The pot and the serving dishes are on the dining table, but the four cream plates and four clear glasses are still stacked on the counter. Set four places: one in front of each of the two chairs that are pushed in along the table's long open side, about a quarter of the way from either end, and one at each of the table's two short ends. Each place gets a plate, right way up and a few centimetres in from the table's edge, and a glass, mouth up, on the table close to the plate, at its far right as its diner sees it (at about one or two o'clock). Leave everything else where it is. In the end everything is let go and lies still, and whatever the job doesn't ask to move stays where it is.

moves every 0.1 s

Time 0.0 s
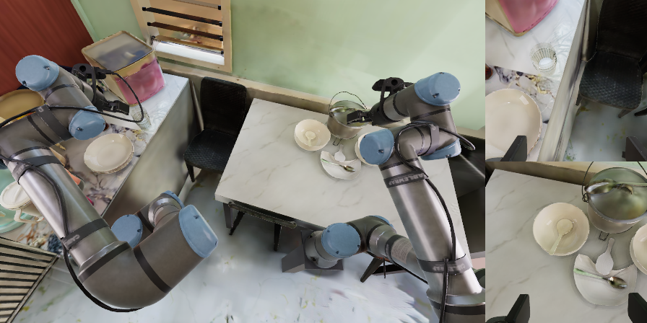C559 R607654382500588548600501499088 L384652385499587550600503498087

L497508498499502502500
L495516497498503505500
L489532494496506510488
L486541492495508513488
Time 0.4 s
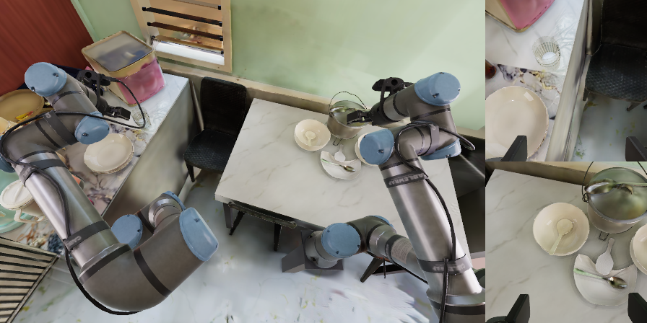C559 R607654382500588548600501499088 L381659383494588547599510493081

L481555488493511516476
L479562487492513518487
L477567486492514520476
L477567487492514521487
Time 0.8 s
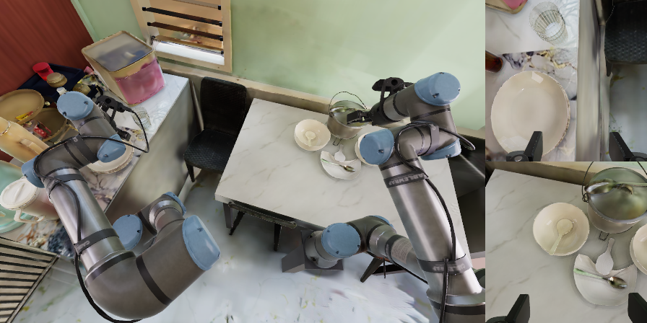C559 R607654382500588548600501499088 L373682378481589540592531475057

L477567486492513520478
L477567487491513520489
L476568488492513519482
L476568491492512518491
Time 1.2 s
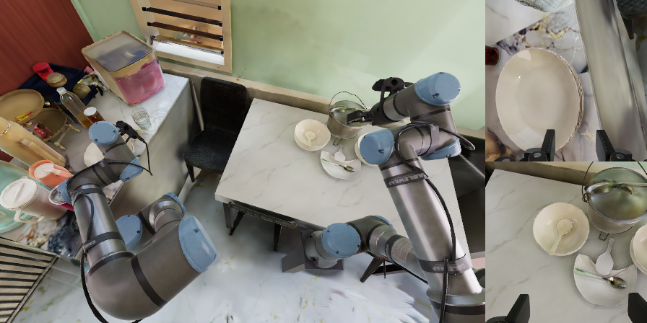C559 R607654382500588548600501499088 L365706374464586536576549457036

L478560498494509513484
L479553504496505508492
L484537508498503503493
L488528507
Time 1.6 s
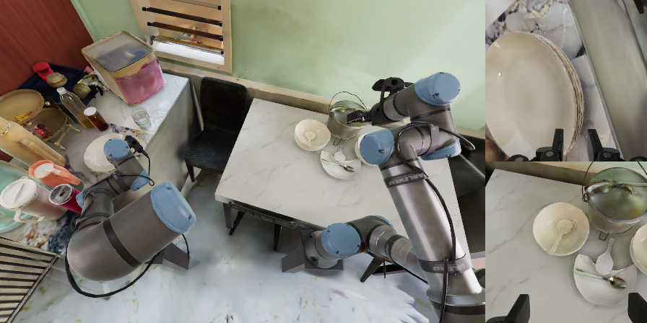C559 R607654382500588548600501499088 L358724375458584534568554450025

L494512505
L498506502
hold
hold
L498506503
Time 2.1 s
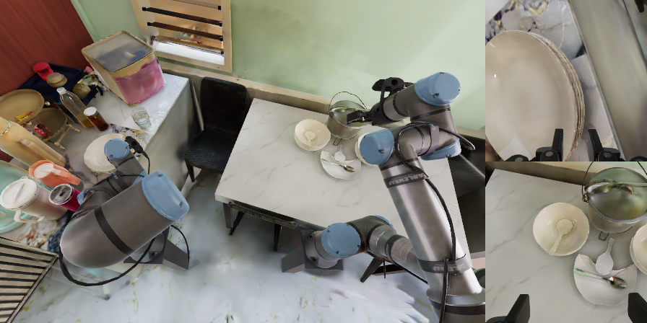C559 R607654382500588548600501499088 L356726376459584534567554449025

L495513505
L492521508
L491523509500500501500
L491521508500500501493
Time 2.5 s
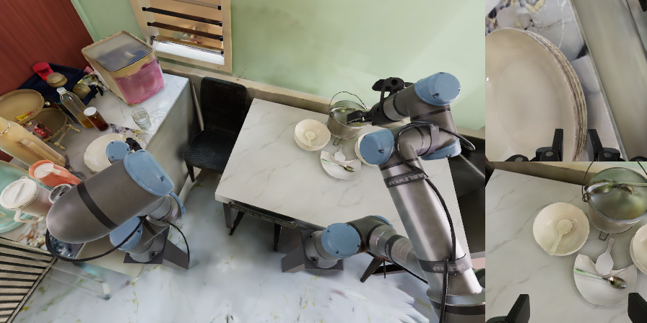C559 R607654382500588548600501499088 L354733379458584534567554449025

L493517506500500500493
L496509503500500500482
L498505502500500500489
L499502500500500500489
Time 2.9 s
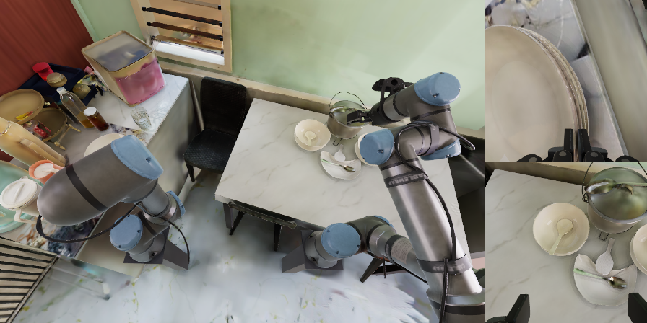C559 R607654382500588548600501499088 L352736380458584534567554449007

L499503500
L499502500
hold
L500500500500500500493
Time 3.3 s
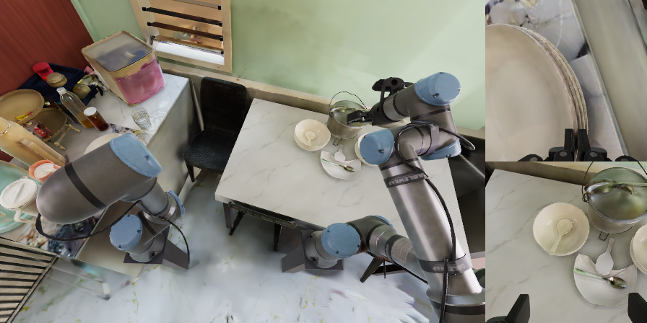C559 R607654382500588548600501499088 L352737380458584534567554449007

L500501501500500500493
L500501501500500500493
L500500500500500500495
L502495498
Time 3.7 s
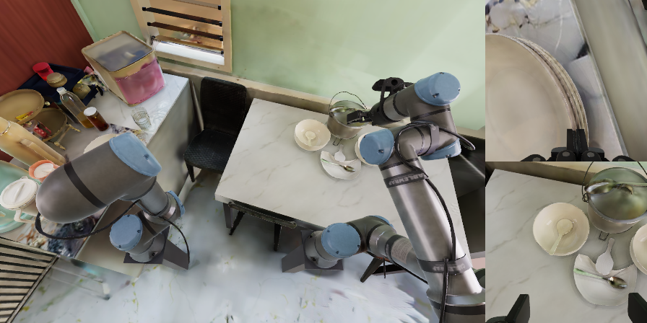C559 R607654382500588548600501499088 L352737380458584534567554449003

L505491496
L506487495
L506486495
L504491497
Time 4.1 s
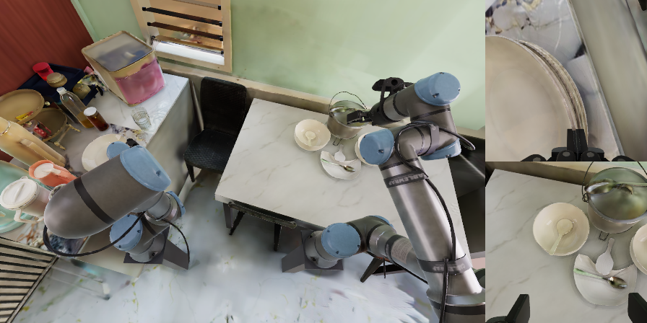C559 R607654382500588548600501499088 L354733378458584534567554449003

L501495499
hold
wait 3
L502491501
L505483500
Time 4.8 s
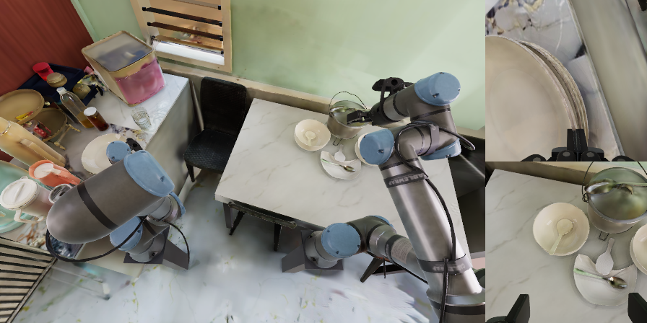C559 R607654382500588548600501499088 L355731378458584534567554449003

L513467500
L518457500
L537457506500508501497
L552467511500516501497
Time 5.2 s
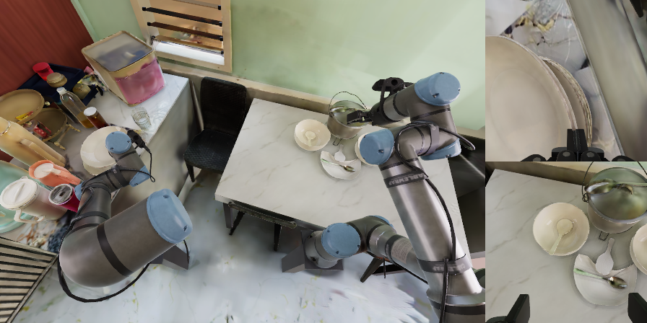C559 R607654382500588548600501499088 L364717379460584536564554446003

L568484516500525501497
L571493518501527501497
L574501519500528501497
L573502519500528502497
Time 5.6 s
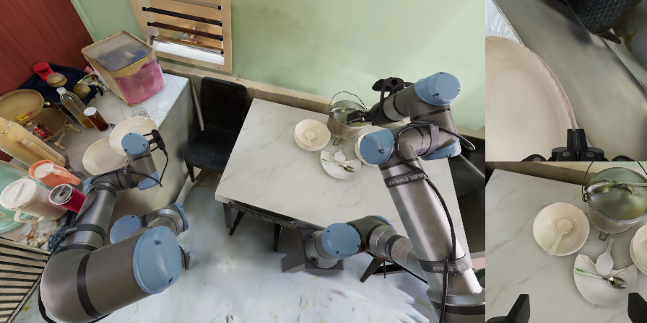C559 R607654382500588548600501499088 L389714386473583548542555428003

L573502519500528502497
L573501519501528501497
L574501517500528501497
L574501515500529501497
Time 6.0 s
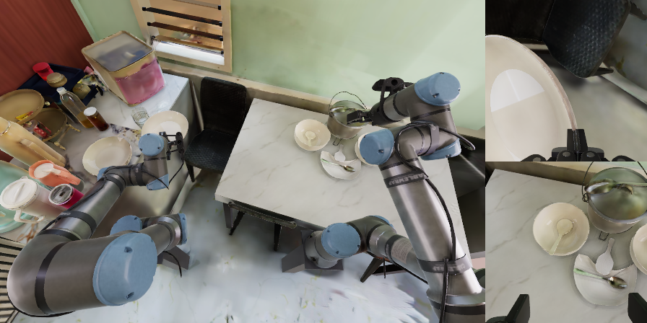C559 R607654382500588548600501499088 L416715393490583555513556418003

L575501511500530502497
L575501508500531501497
L576501503500532502497
L575501500500533501497
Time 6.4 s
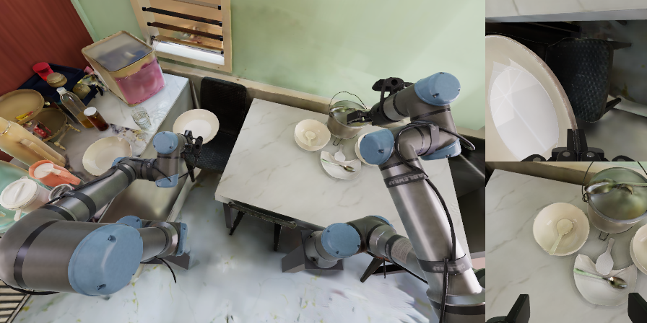C559 R607654382500588548600501499088 L443715395510583555479556420003

L575501494500534502497
L573501490500534501497
L570501484500534502497
L567502480500534501497
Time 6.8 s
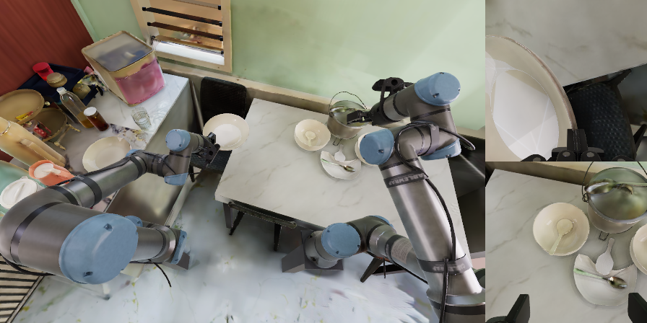C559 R607654382500588548600501499088 L470715392531583546446555436003

L564502474500534502497
L563502470500534502497
L561502466500534502497
L560502465500534501497
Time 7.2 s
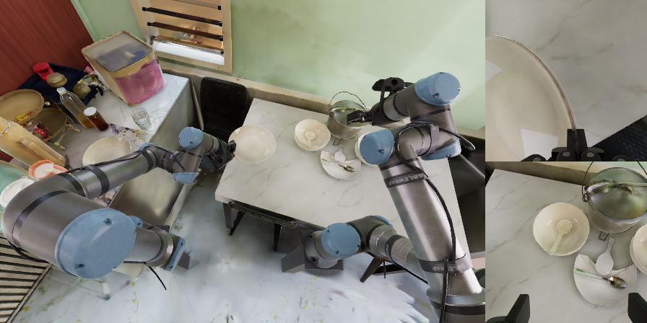C559 R607654382500588548600501499088 L492716381546584529423554465003

L559507464500534501497
L559512464500534502497
L552531469500530502497
L544546474500525501497
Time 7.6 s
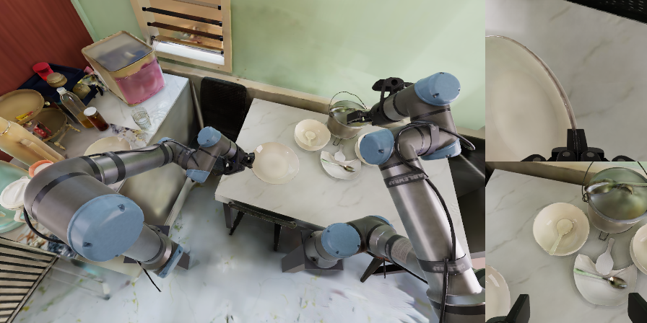C559 R607654382500588548600501499088 L513723369552585509415552498003

L524562485500514500497
L511565493500506500497
L500558498
L500548498
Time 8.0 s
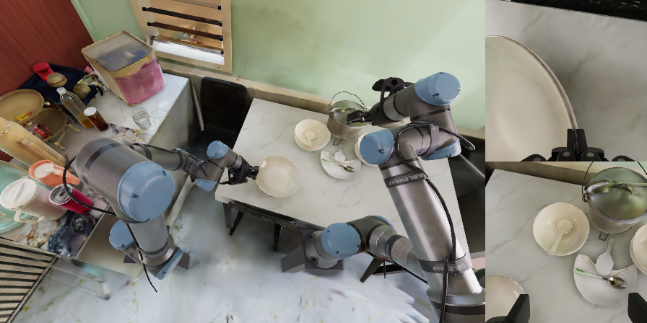C559 R607654382500588548600501499088 L517744367552585505415552506003

L500532498
L500524498
L500511499
L500506498
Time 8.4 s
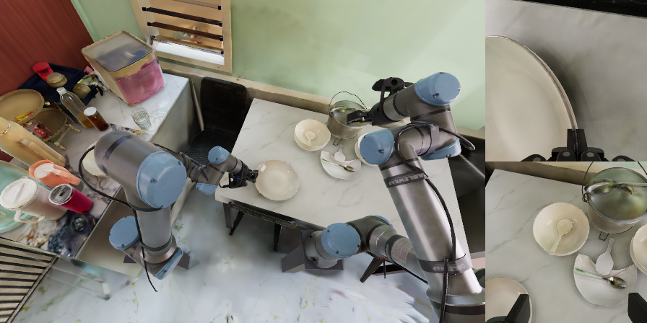C559 R607654382500588548600501499088 L517751367552585505415552506003

L500502499
L500501499
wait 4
L500501499500500500522
L499501499500500500522
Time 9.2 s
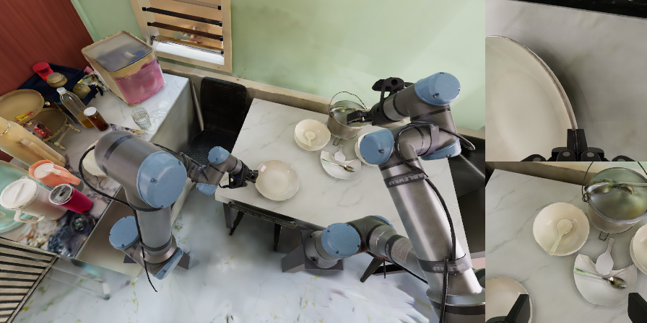C559 R607654382500588548600501499088 L517751367552585505415552506009

R498508500498498501500 L499500499500500500522
R495516501497497503500 L499500499499500500510
R490533502493494505490 L495492499
R486543503491492507490 L492484499
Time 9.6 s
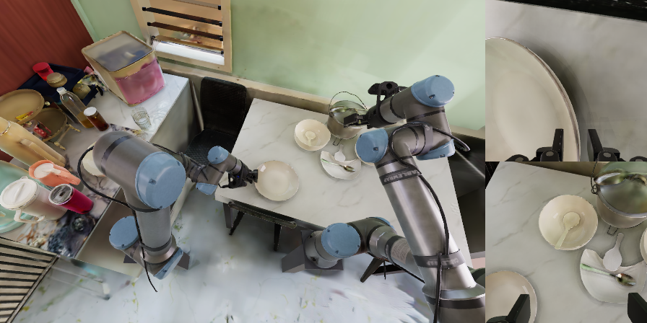C559 R604661382493590543600505504082 L516750366552585504415552506024

R482558503487488509480 L482468500
R480564504486487511489 L476459500500498500500
R479570504485486511480 L460457511500488500500
R479569504486486511490 L451464522500477499500
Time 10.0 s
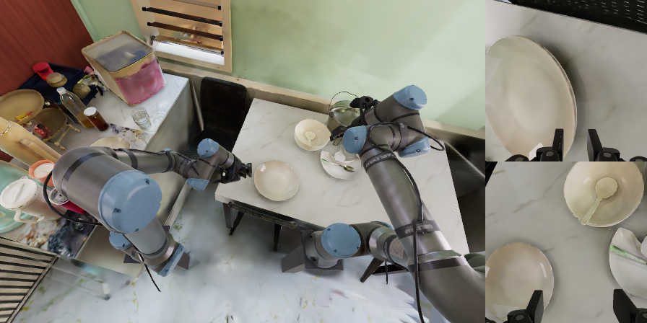C559 R597684383476594524596520518062 L506736368552585509415552498024

R478570503486486511481 L444478532500468499500
R478569503485486511490 L447487535500466498500
R478569503485487511482 L448494536500466499500
R479569503485486511492 L448493536500466498500
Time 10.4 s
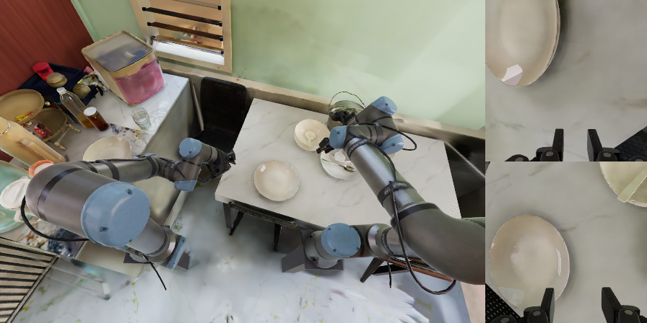C559 R589710385461592500588537529043 L486731381545584530424554464024

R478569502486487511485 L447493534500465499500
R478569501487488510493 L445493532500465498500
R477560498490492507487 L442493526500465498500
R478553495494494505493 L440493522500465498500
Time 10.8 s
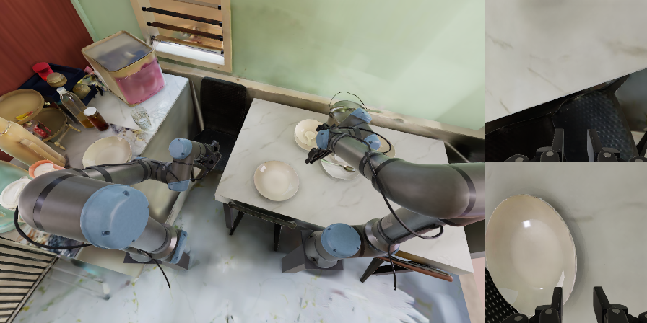C559 R581733385452586481579551533028 L466728392530583547448555435024

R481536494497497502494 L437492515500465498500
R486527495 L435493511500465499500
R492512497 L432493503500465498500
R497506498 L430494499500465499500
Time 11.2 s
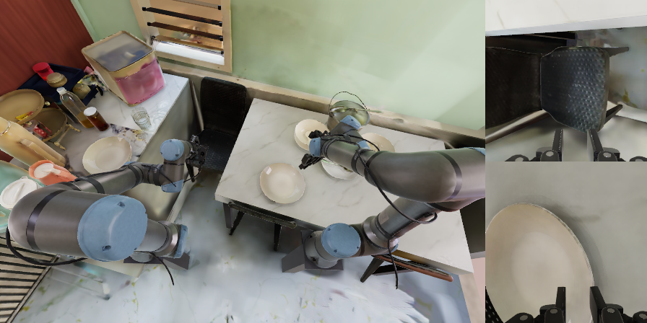C559 R576742383451585479578553534025 L442726395508583555483556419024

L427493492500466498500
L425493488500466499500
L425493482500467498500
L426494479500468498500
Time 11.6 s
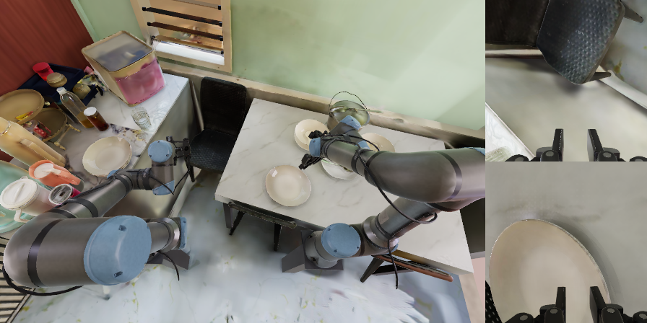C559 R576742383451585479578553534025 L415723390486583554519556419024

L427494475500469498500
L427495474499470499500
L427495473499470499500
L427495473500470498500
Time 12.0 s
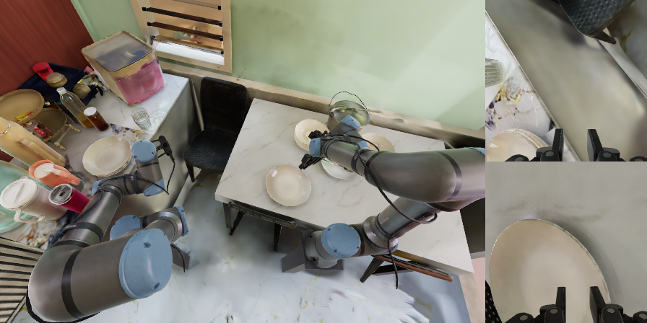C559 R576742383451585479578553534025 L388720381468583545549555432024

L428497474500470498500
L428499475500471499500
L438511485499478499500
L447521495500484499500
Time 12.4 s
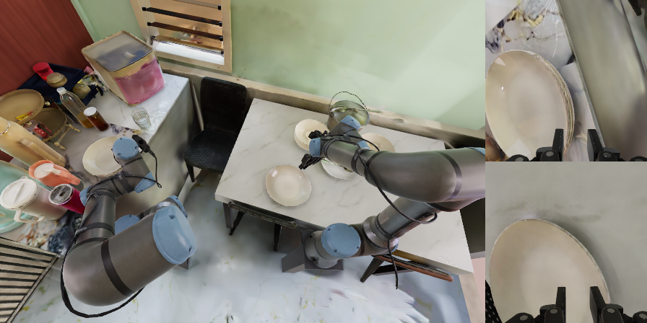C559 R576742383451585479578553534025 L364721373456584533569554452024

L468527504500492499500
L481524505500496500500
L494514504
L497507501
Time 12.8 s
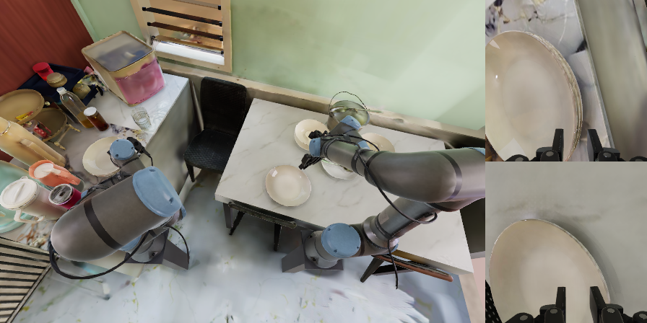C559 R576742383451585479578553534025 L357729375455584531571554456024

hold
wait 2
R505501495500503500500 L497507502
R509502490500506500500 L494513504
R519503479500513500500 L491519506
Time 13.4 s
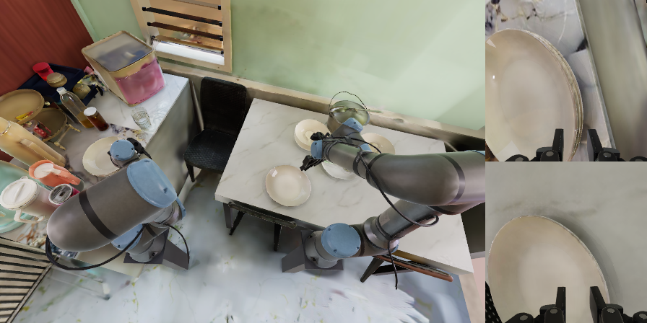C559 R579742380450585481579553530025 L355731376455584530571554456024

R525504472500516500500 L491520507
R531505465500520500500 L492518507500501499493
R532507464500521500500 L493515506500501499493
R520512473500516500500 L496508503500500500482
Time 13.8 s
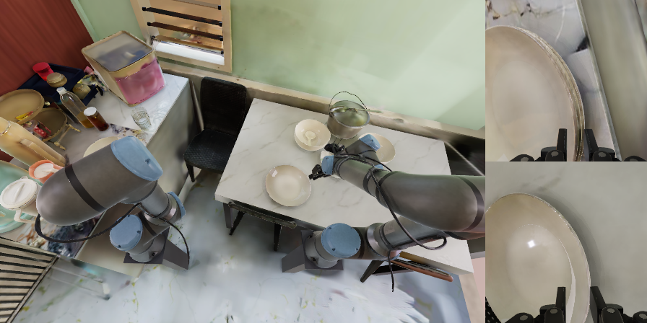C559 R589744368447585493584553510025 L352737378456584531571554455018

R507518483500510500500 L498504501500500500489
R494519493500504500500 L500501500500500500490
R492517496 L499502501
R491514499 L500502501
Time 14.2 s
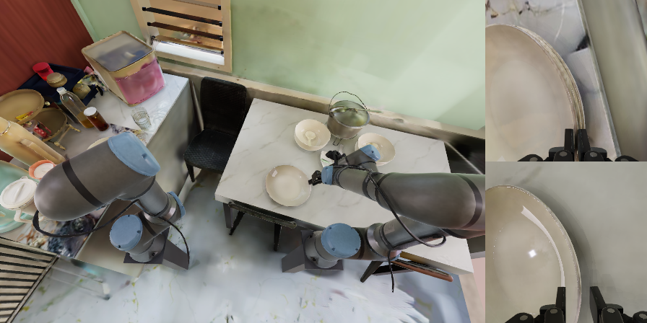C559 R588750365447585497585553505025 L352738378456584530571554455007

R492513500
R495509499500500500495 L500500501500500500492
R498504500500500500495 L500501501500500500492
R500501500500500500475 L500500501500500500493
